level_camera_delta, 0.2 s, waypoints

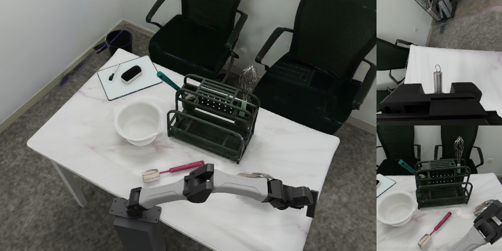R 374 1234 585, 52 70 49, -13 63 -77, 16. Camera 1302, 0 81 59, 100 0 0

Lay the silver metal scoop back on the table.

R497520500500500501484
